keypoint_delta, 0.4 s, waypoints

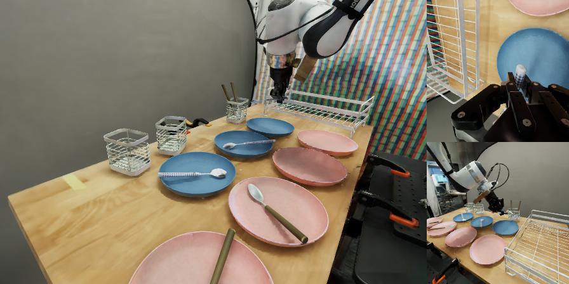R 267 174 801, 27 84 48, -52 54 -66, 12. Camera 319, 1 42 91, 100 -3 0

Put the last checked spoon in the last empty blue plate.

R531577466475511495479494516
